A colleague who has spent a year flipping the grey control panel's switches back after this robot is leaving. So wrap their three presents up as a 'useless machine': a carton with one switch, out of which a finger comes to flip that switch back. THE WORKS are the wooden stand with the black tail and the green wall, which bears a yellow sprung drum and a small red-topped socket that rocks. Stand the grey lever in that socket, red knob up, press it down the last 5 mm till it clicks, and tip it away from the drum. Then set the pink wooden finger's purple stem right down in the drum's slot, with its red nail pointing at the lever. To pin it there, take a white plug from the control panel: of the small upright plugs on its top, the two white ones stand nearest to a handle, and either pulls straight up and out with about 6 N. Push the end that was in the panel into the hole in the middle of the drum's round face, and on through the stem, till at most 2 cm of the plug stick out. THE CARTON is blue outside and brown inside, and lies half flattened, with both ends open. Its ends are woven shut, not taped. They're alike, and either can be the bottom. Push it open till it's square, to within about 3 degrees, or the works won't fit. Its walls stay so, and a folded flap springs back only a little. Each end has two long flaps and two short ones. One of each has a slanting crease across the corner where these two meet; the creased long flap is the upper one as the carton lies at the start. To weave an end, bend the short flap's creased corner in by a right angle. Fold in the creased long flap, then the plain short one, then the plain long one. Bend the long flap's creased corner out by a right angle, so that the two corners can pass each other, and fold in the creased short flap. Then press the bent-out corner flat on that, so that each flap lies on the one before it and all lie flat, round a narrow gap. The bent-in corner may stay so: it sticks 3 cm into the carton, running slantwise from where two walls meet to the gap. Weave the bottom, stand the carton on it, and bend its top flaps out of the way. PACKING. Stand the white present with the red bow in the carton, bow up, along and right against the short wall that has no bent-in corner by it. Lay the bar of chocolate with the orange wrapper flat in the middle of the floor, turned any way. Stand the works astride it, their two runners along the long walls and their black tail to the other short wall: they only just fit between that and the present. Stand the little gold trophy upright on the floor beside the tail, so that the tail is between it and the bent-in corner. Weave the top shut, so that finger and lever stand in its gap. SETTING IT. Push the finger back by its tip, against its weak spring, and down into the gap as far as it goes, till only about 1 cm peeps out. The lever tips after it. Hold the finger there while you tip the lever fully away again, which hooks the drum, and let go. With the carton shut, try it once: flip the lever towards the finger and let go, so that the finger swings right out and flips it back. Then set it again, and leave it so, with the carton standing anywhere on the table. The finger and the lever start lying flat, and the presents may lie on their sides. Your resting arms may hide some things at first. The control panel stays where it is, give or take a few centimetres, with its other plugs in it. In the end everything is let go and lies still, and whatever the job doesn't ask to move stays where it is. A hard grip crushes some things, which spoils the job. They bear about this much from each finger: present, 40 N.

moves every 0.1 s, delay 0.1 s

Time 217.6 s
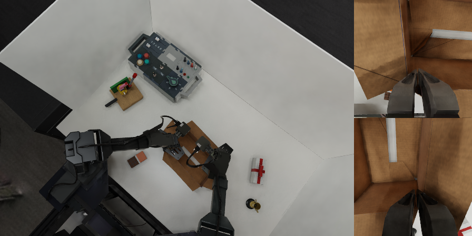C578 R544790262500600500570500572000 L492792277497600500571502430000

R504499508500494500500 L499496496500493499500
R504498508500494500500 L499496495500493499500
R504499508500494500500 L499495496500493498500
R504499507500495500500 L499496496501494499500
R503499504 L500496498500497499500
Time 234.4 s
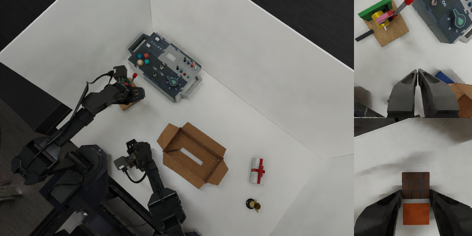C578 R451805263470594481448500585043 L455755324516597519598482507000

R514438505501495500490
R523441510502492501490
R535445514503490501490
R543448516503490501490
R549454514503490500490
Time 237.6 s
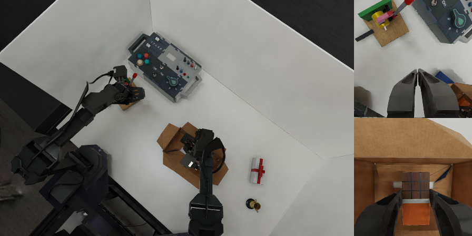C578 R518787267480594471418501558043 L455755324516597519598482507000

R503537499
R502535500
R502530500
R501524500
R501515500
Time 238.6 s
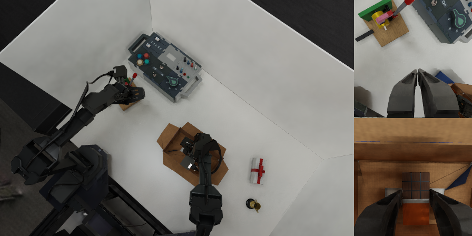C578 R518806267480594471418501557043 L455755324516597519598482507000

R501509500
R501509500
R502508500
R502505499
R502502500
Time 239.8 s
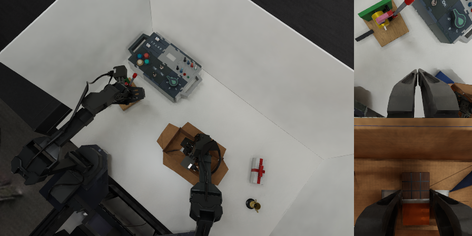C578 R518811267480594471418500558043 L455755324516597519598482507000

R500507500
R500506500
R500506500
R500507501
R500500500
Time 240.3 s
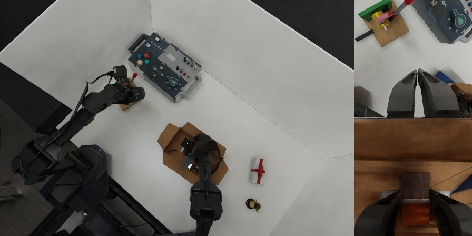C578 R518813267480594471418500558043 L455755324516597519598482507000

R500500500
R500500500
R500499500
R500498500
R500497500
R501496501
R501495501
R500495501
R501496502
R501496502
R501496502501500500514
R501496502501500500509
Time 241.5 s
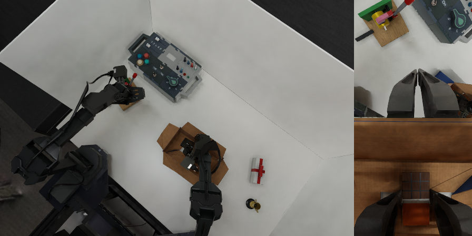C578 R518813266480593470418501558044 L455755324516597519598482507000

R501496502501500500506
R500497502
R500497502
R500497502
R500485502
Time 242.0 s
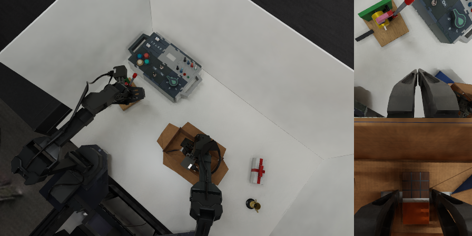C578 R518813266480593470418500558053 L455755324516597519598482507000

R500473501
R500457501
R500448500
R500442501
R500439502
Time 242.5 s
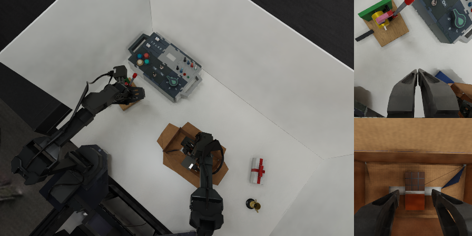C578 R518797266479593470418500557053 L455755324516597519598482507000

R499460502
R499481502
R499497502
R499499502
R499499503
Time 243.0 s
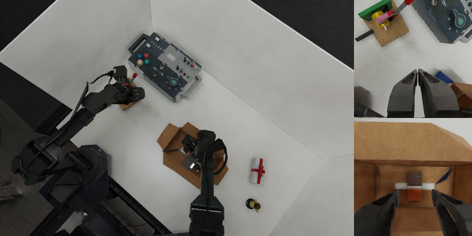C578 R519785266479593470418500557053 L455755324516597519598482507000

R499500502
R500500502
hold
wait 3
R509485502500506500500
R520469505501511500500
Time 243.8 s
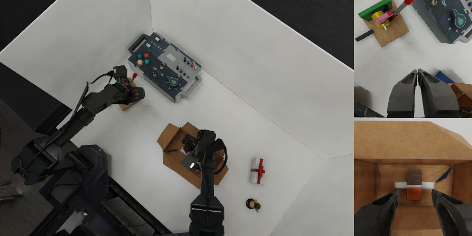C578 R519784267479593471419500558053 L455755324516597519598482507000

R535467499502521501500
R545471493503530502500
R549479488502534502500
R547484484501535502500
R543489481501534503500
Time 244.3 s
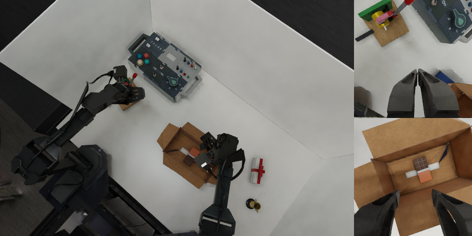C578 R535772266470594484446497584053 L455755324516597519598482507000

R541490480502534503500
R540494478501534503500
R539495478501534504500
R537498476501534504500
R536499475501535504500
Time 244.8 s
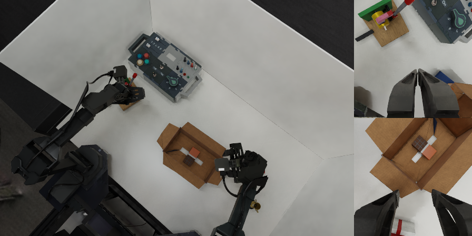C578 R553768257464593504495494600053 L455755324516597519598482507000

R535502474501535504500
R534504473501535504500
R533505472501535505500
R532506471501535505500
R531509470501535505500
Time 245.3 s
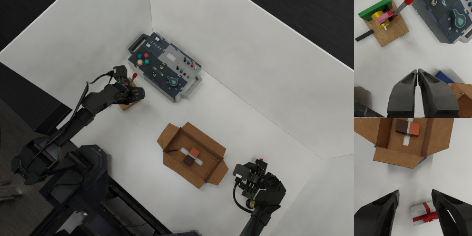C578 R569767246468591525547493588053 L455755324516597519598482507000

R530510469501535505500
R528512467501534505500
R527514466501534505500
R525515464501535505500
R524516463501535505500
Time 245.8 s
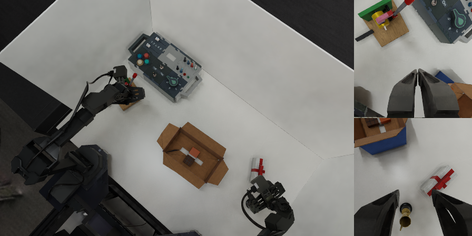C578 R582770233480589540585495553053 L455755324516597519598482507000

R520518460501531505500
R517521458500527505500
R512525455500517504500
R508529452500508503500
R503522467500503502500
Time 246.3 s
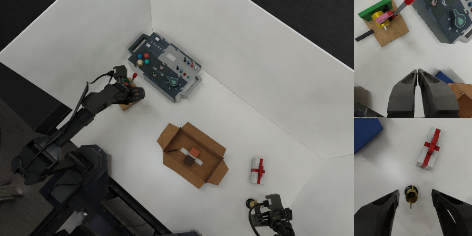C578 R591777215494588547598497518053 L455755324516597519598482507000

R498516483500502503500
R495510497
R494509499
R494509499
R494509499
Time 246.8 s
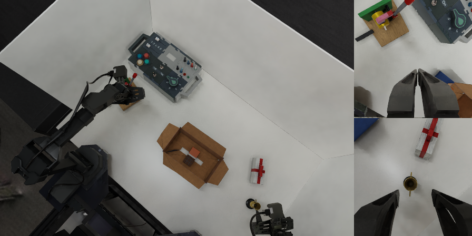C578 R592779209495588547599498516053 L455755324516597519598482507000

R496507499
R497505499
R499502499
hold
hold
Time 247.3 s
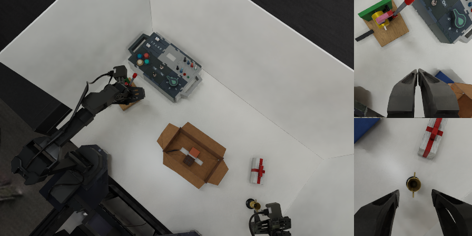C578 R591781209493588547599500516053 L455755324516597519598482507000

hold
R499511502500504500500
R499520503500506500500
R499519504500505501500
R498516505500503501500
R497514507
R497514508500501500500
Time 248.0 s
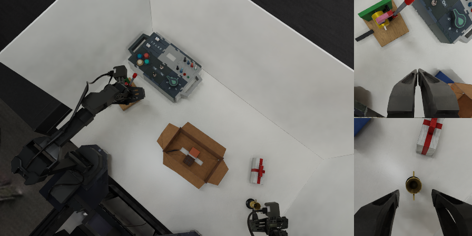C578 R591788209495588547600501509053 L455755324516597519598482507000

R497510507
R497508506
R497508506
R497508507
R497508507
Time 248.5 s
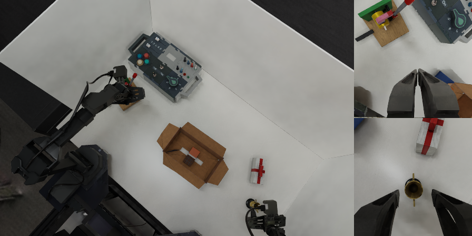C578 R591792211496588548600501507053 L455755324516597519598482507000

R497508507
R497506506
R497503504
R497500504
R498500503
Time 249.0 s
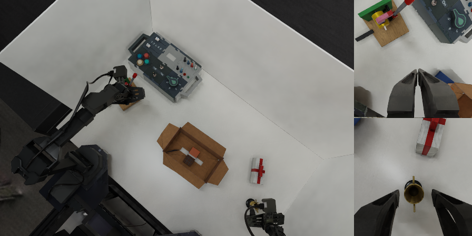C578 R591795212496588548600501507053 L455755324516597519598482507000

R498500503
R498500503500499500466
R498500503500499500466
R499500502500499500478
R499500501500500500491
R500500500500500500491
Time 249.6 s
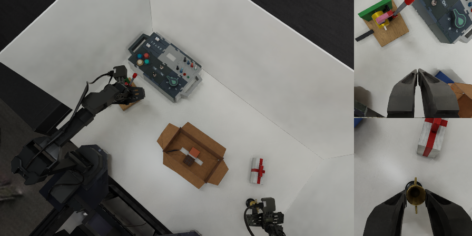C578 R590795213496588548600501508027 L455755324516597519598482507000

R500500500500500500491
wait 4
R500476500
R500452500
R501435504
R503431507501499498490
R499438522500496498490
R493446535499493499490
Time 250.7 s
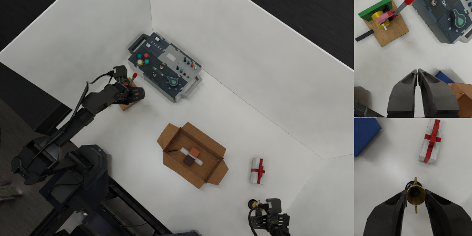C578 R588776214493588547600503508027 L455755324516597519598482507000

R486452547498492499490
R483454551497492499490
R478456551497494498490
R475458550497495497490
R471461549498497496490
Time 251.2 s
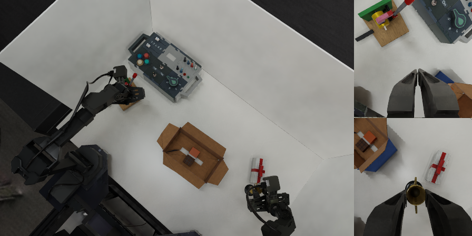C578 R580759234487590541598506518027 L455755324516597519598482507000

R468463549498497496490
R464467549499498496490
R462470549499500496490
R459476548500501496490
R456482547501501496490
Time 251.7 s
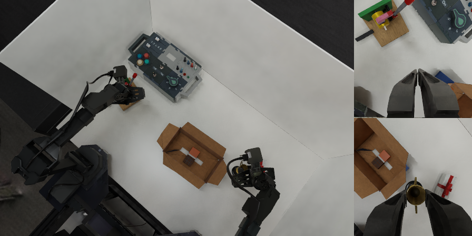C578 R563747254489593535598504520027 L455755324516597519598482507000

R454486546502502496490
R453490545503503496490
R451494544505502496490
R449496542506502497490
R447500540506502498490
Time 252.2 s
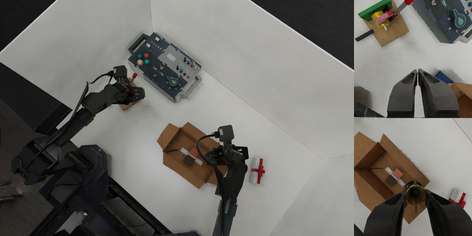C578 R541745272493593536599501517027 L455755324516597519598482507000

R446502538507502499490
R445505534508502499490
R444507532508502500490
R451514526507501500490
R459519522507500500490
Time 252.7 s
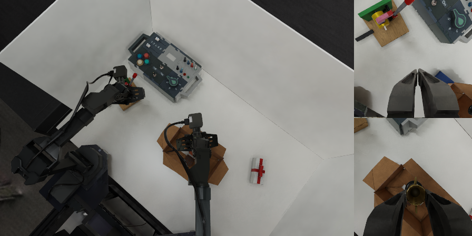C578 R516751285495591541599499514027 L455755324516597519598482507000

R477531515505501500490
R491542508503501500490
R501529505
R503511504
R503498504
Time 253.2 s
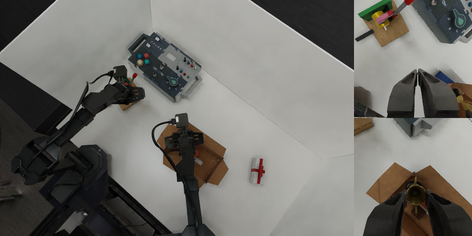C578 R507765289494589544599499515027 L455755324516597519598482507000

R503497504
R503497503
R503498502
R502498501
R502498501
R501498501
R501498501
R501498501
R501498501
R500498501
R500498501
R500498501
R500498501
R500498501
hold
R500498501
hold
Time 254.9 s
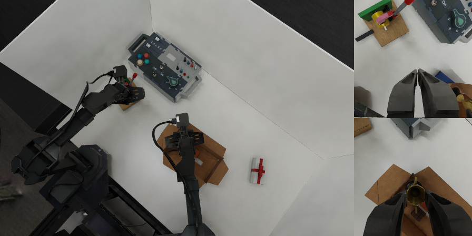C578 R507765289495589546599499514027 L455755324516597519598482508000

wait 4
R499513499
R497525499501500499490
R498538497
R497546495
R497545495
R497541495497499499490
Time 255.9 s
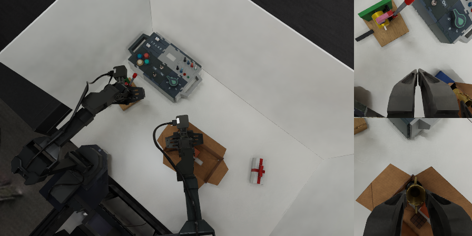C578 R508773291496587549599498513027 L455755324516597519598482508000

R497535494
R497525494
R497522494
R497521493
R497521493
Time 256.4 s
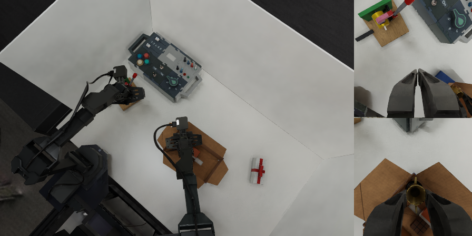C578 R508782291496587549599498512027 L455755324516597519598482508000

R497520493
R497520493
R497519494
R497519494
R498517493
